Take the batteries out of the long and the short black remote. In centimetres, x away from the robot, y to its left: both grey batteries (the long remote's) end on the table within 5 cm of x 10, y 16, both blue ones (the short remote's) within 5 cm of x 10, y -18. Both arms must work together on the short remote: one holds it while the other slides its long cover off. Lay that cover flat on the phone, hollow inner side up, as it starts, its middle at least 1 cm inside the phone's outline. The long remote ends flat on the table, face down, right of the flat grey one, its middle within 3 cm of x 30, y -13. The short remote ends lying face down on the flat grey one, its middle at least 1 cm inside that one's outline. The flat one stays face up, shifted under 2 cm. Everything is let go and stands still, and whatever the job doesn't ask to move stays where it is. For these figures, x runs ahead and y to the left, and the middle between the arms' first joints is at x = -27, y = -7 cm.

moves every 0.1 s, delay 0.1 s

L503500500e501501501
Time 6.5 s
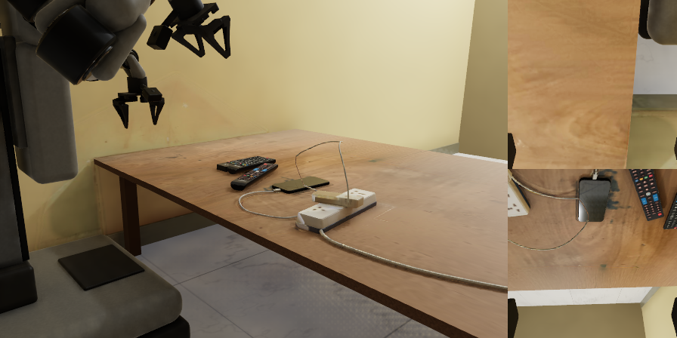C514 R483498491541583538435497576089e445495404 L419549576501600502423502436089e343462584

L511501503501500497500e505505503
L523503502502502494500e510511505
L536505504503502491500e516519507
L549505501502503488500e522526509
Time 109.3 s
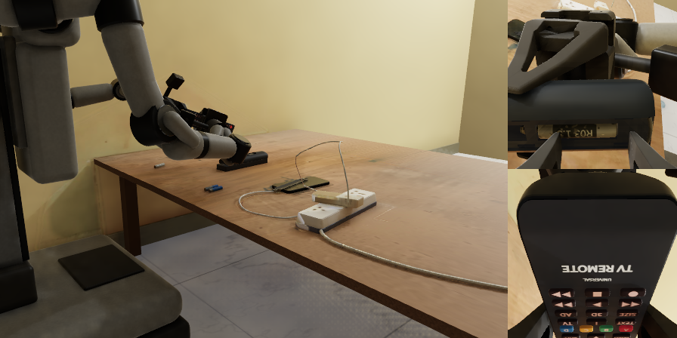C514 R461545583450489586538408511047e454531473 L453542575573523435443469424037e338526564

R493499501 L500502502
R493499501 L500502502
R493499501 L501501502
R494499501 L501501502
R494498501 L500501502
R494498501 L495500506501499500521
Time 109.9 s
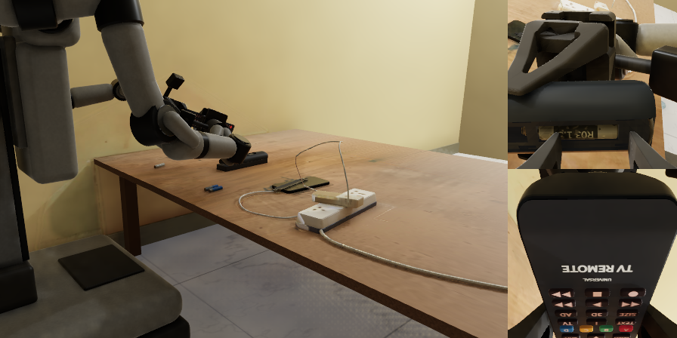C514 R461545583450489586538408511047e454531473 L453542575573523436443469424037e338526564

R494499501 L490498511501499500521
R494498501 L491499508501500501513
L493498505
R502500500 L494496504
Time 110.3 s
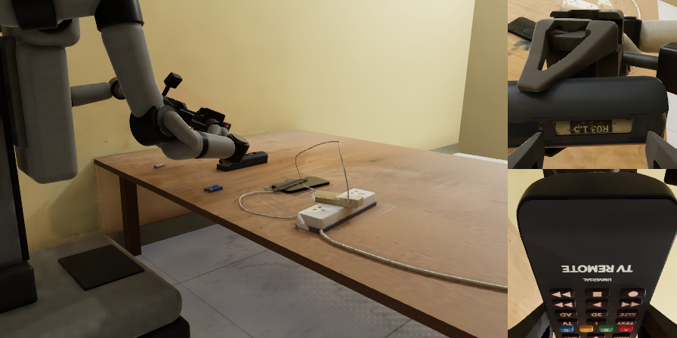C514 R459544583448488585538408511047e453531473 L451542578573525436443471423057e337525564

R502501500 L497496502
L500497499
L503498496
L505498496
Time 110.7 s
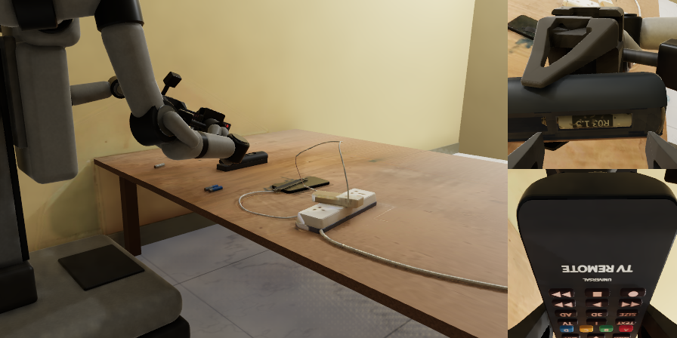C514 R459544583448488585538408511047e453531473 L451541578573525436443471423057e337525564

L505498496
L503498500
L503499500
L504500500
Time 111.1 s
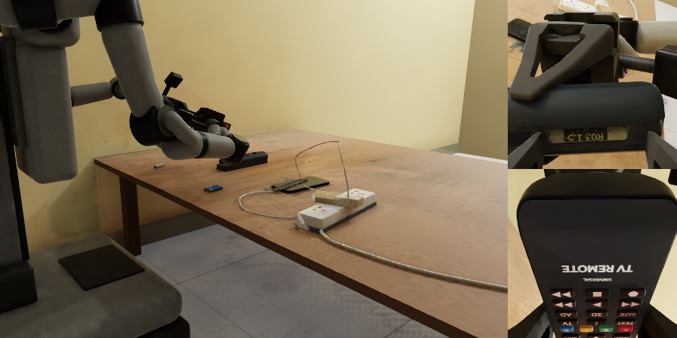C514 R459544583448488585538408511047e453531473 L452541576573524436442471424057e338526564

L504500499
L503501499
L502501499
L501501499
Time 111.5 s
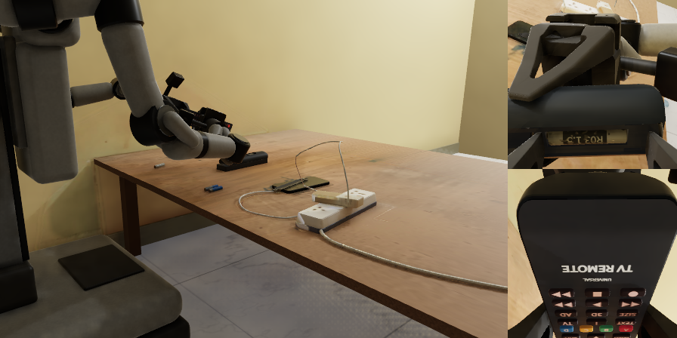C514 R460544583449488585538408511047e454531473 L454541576573524436443471423057e338526564

R498500500 L501501499500500500494
R498500500 L501501499500500500494
R498500500 L501500498500500500490
R498500500 L500501498500501500494
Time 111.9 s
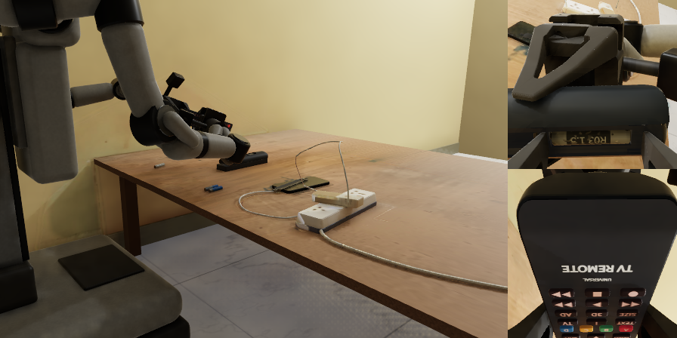C514 R460544583449488585538408511047e454531473 L454541576574523437443471423051e339526564

R498499501 L500500498500501500488
R498500501 L500500497500501500491
L500500497500501500494
L500499497500501500495
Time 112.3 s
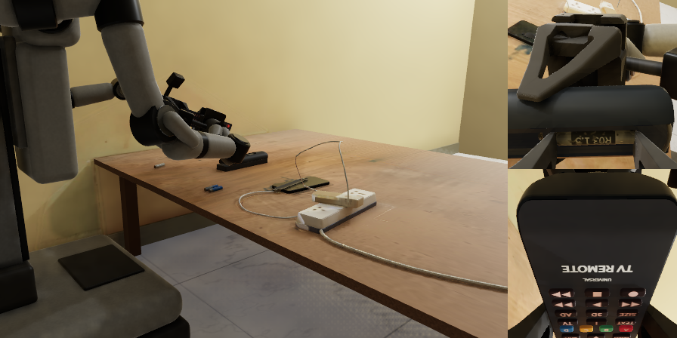C514 R460544583448488585538408511047e453531473 L454541577574524437444471423042e338526564

R498499501 L500499497500501500495
R498499501 L500499497500501500505
L500499497
L500499497
R498499501 L500499497
L500499497
L496498500
L493497503
L489495508
L487494509
R503500499 L482498514501500501500
R502500499 L478501516501499501500
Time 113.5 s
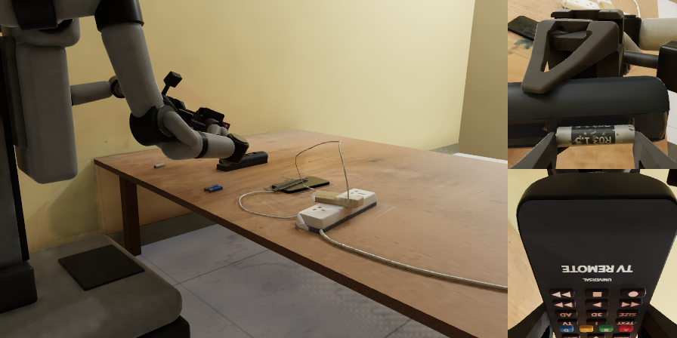C514 R458544583448488584538408511047e453531473 L449541580572527437443472423042e336524564

L476511515505499503500
L475520513509500505500
L483517509507500504500
L483521511510499505500
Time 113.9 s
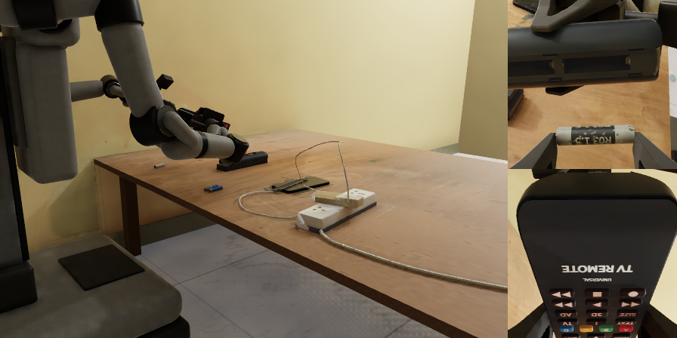C514 R458544583448488584538408511047e453531473 L442545584572533439444475421042e332522564

L480527513513499507500
L481527513512499507500
L482527513513499507500
L480528516515498507500
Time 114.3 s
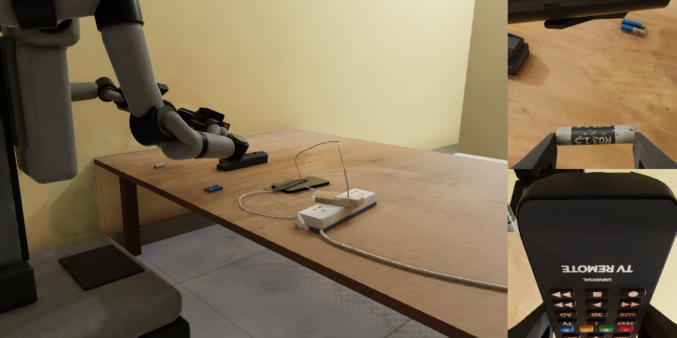C514 R458544583448488584538408511047e453531473 L436554587568547444445482418042e328520563

L482525514513498506500
L481526512512499506500
L480528514514499507500
L483524513512499506500
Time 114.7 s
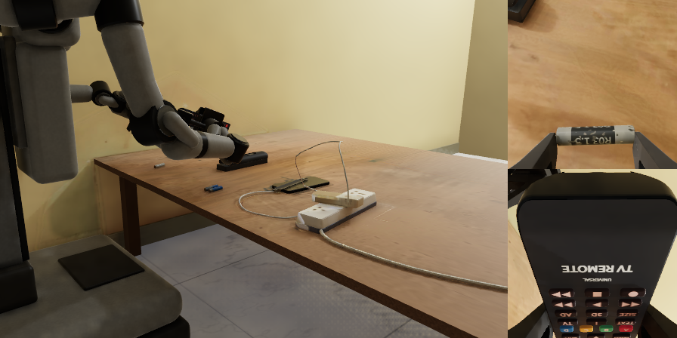C514 R458544583448488584538408511047e453531473 L428566591564562455447492415042e324519562

L487522509509499504500
L490520509508499503500
L491519509506499503500
L492515508504499502500
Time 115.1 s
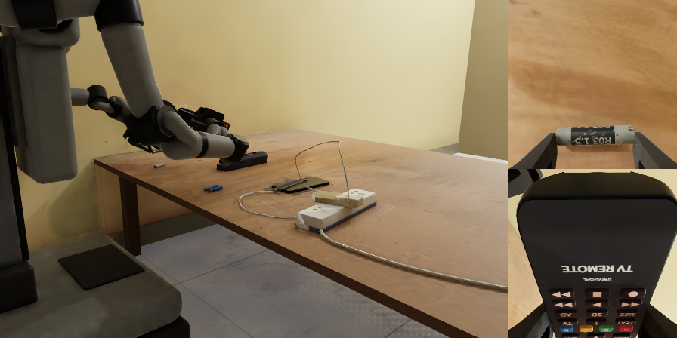C514 R458544583448488584538408511047e453531473 L425571593562568460447498415042e322518561

L494513508504499502500
L496511507503499501500
L497510506
L498507508503499500500
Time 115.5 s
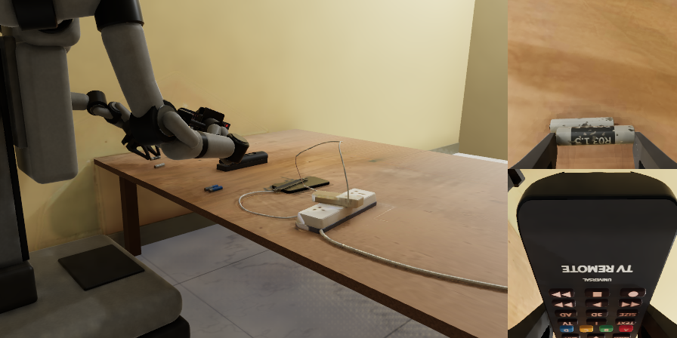C514 R458544583448488584538408511047e453531473 L424577592560569461447498415042e322519561

L499506508503499500500
L499506508
L498506508
L498505508
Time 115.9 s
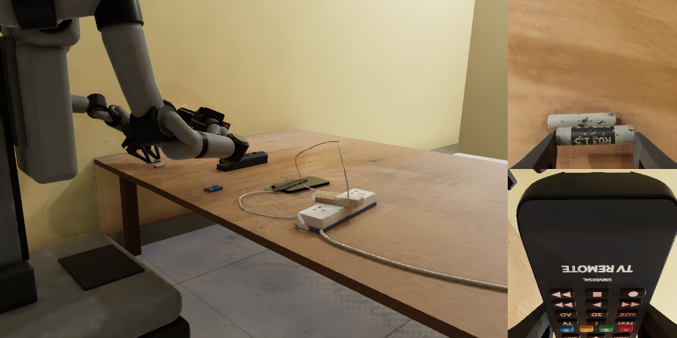C514 R458544583448488584538408511047e453531473 L424579592560570461447498415042e323519561

L499504508
L499502508
L499500508
L498500508
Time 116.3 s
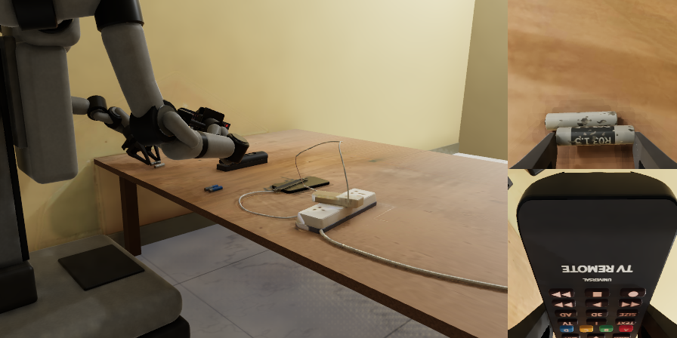C514 R458544583448488584538408511047e453531473 L424580593561570461447498415042e323519561

L498500508
L498500508
L498501505
L499500503
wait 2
R508495501499500505490 L500500501501500500514
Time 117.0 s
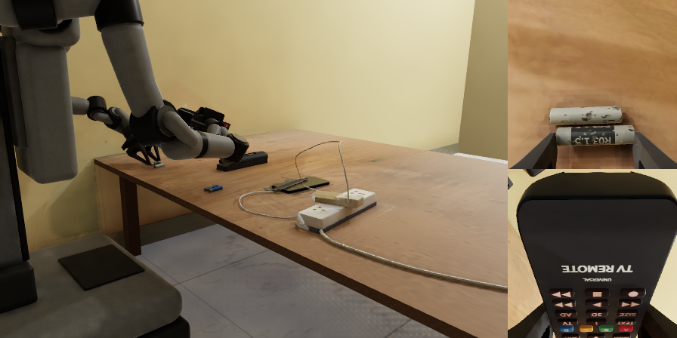C514 R458544583448488584538408511047e454530474 L424581594561570462448499415042e323519561

R517490501498499511490 L500500501500500500508
R519491501498499511490 L504486500501502500522
R515492501498499509490 L509471499502503499516
R510494501498499508490 L512465498502504499510
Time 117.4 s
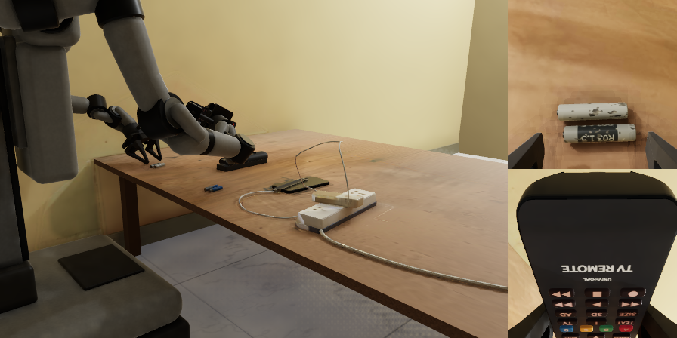C514 R465540584451482585551415511047e457527475 L424578595560571464447502415061e323519561

R511494500498499508490 L518471494502506498500
R514494499498499509490 L525472493502508497500
R513494500499499508490 L528472493504509496500
R513494500499499507490 L528473496506510496500
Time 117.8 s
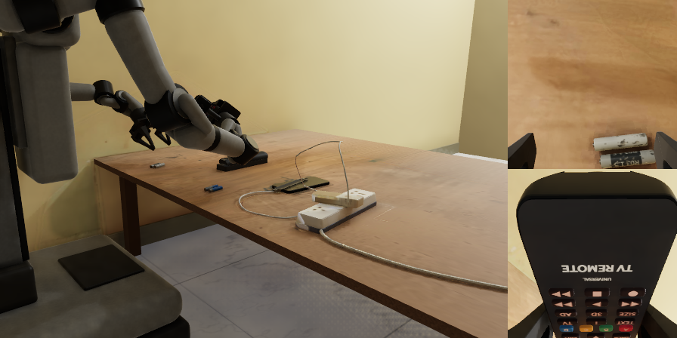C514 R471537584453477585561422513047e461523477 L431567595560572465441510420066e325515566

R511493501498499508490 L528476498507511497500
R510491502499499508490 L529475499508511497500
R513492501499500508490 L529474502508510496500
R514494501498500509490 L530475500508510496500
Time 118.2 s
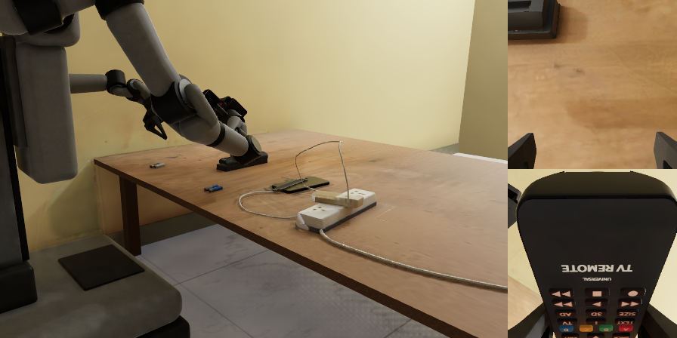C514 R477533584456472586572432514047e463519480 L444556594558573463430522432066e333512573

R511493501498499508490 L529476500508510497500
R511494501498499507490e501499500 L530474499508510496500
R512494501498500507490e500501499 L530474500508510496500
R511495500499500507490 L530475499507510496500
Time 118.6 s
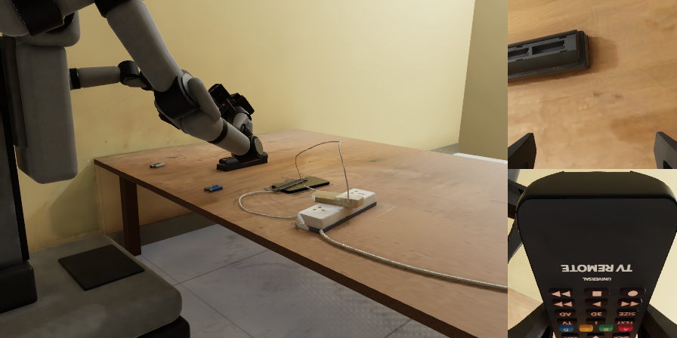C514 R482530585459469586579440516047e465517480 L455548594556575464423532445066e342511578

R508496500499499506490 L530475499508511496500
R505500500498499505490 L531474498508511496500
R505500501498500504490 L530475498508510497500
R504500500 L530475498508510497500
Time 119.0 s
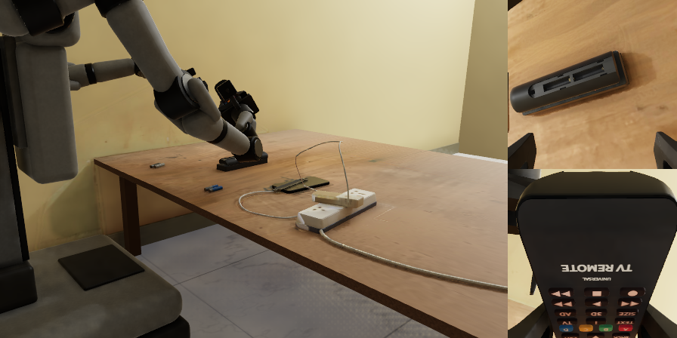C514 R485528585462466586584448516047e465517480 L466539595555576465418541461066e353509581

R502498500499499501490 L530475498508511497500
R501497501500499501490 L529476497507511497500
R501498501 L530478496507510496500
R501499501500499501490 L529482495507509497500
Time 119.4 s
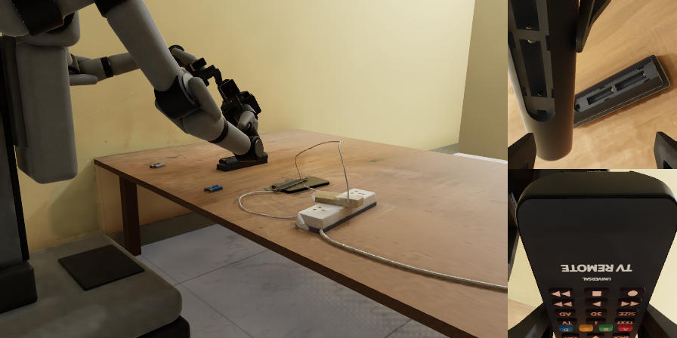C514 R486528584462466586584449517047e465517480 L476531595554577466416548475066e363506583

L519490494504506499500
L513499493502503499500
L511508493
L512512490
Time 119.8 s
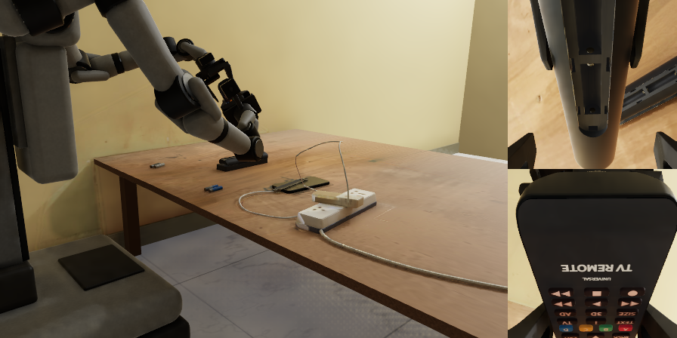C514 R486528584461466586584450518047e465517480 L484529594554578467416551484066e371505583

L510511490
L508508493
L504506496
L504505495
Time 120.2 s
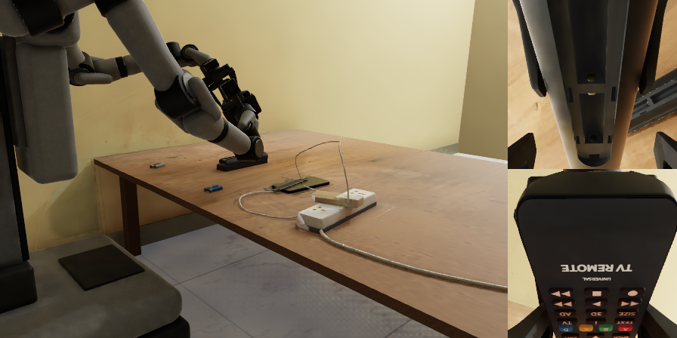C514 R486527585462466586584450518047e465517480 L487532591554577467416551484066e374506582

L504505495
L504506495
L504505496
L503505496
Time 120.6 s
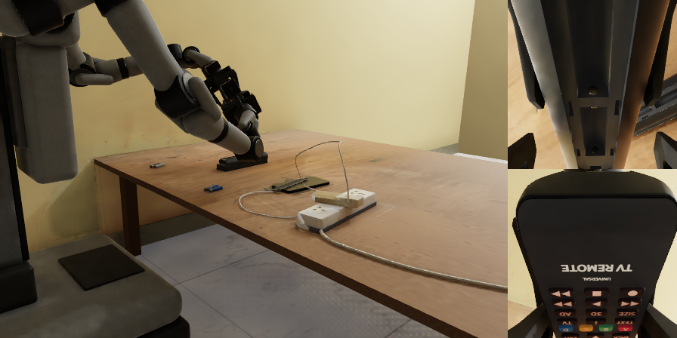C514 R486528585462466586585450518047e465517480 L488533591554577467416551484066e375507582

L504505495
L503505496
L502504496500501500495
L501501497500501500495
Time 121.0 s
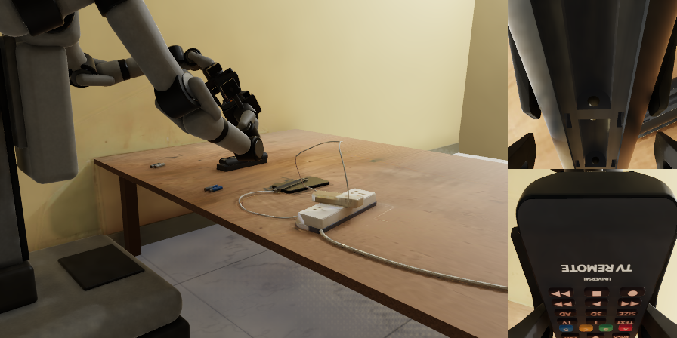C514 R486528585462466586585450518047e465517480 L489535590554577467416551484066e376507581

L501501498500501500460
L501502498500501500460
L500502498500500500460
L500501498500500500460
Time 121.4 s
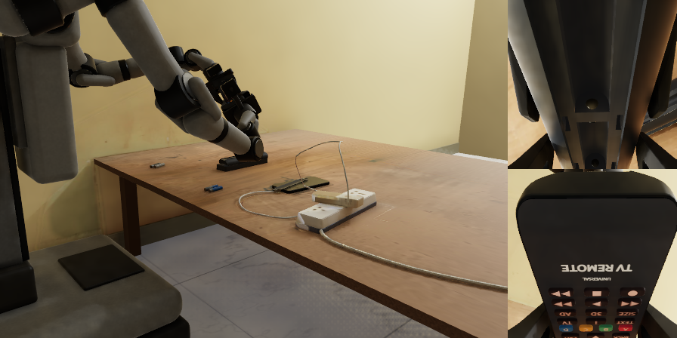C514 R486528585462466586585450518047e465517480 L489535590554577466416552484046e376507581

L500501499500500501460
L500501499500500500460
hold
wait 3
R500500500500500500519
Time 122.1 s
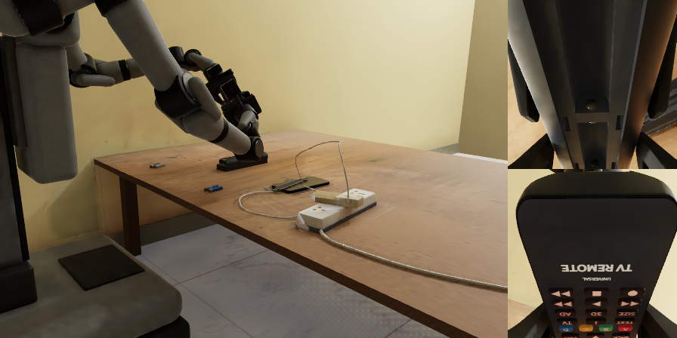C514 R486528585462466586585450518047e465517480 L489535590554577466416552484046e376507581

R500500500500500500519
R500500500500500500518
L501497502
L501497502
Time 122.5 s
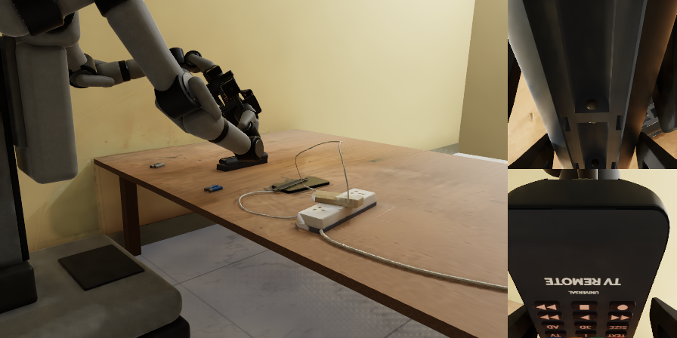C514 R486528585462466586584450518064e465517480 L489537588553578466415551485046e376508581

L500498501
hold
R506506486 L499497502
R512511474 L498496504
R518514467 L497495505
R518511465 L496495505
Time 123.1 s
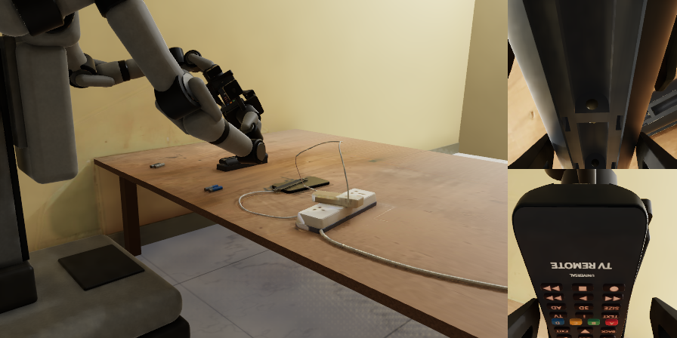C514 R489529578461465585584449518064e466517476 L489536590553578467415551485046e375507581

R515502464 L496494504
R514498465e505501465 L496493503
R512496465e504500465 L499496499501503501490
R512495465 L501499496502505501490
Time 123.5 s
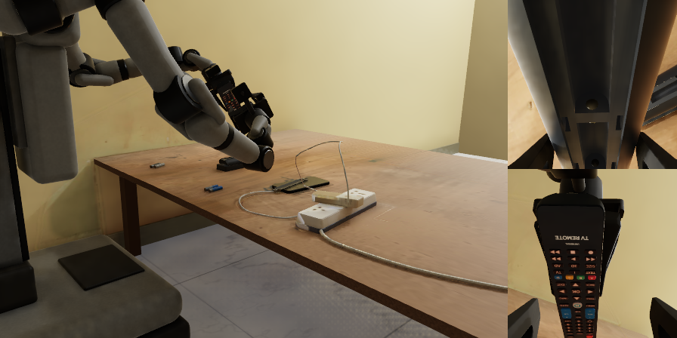C514 R495528565461465585584449517064e468517466 L487535592553579468415551485046e375507582

R514493463 L503501496504505501490
R508498477 L501503497502503501490
R506498477 L503508495505505502490
R507494472 L506513493508507503490
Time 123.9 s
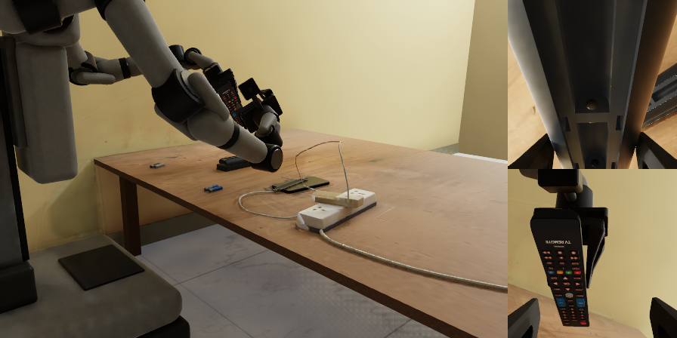C514 R499525555462465586584449517064e469515455 L488536591551581469414551492046e377506582

R512491464 L508515490510508503490
R509497476 L506507493506505501490
R506496478e498497480 L506507496506505501490
R507492472e498496477 L507512494509507502490
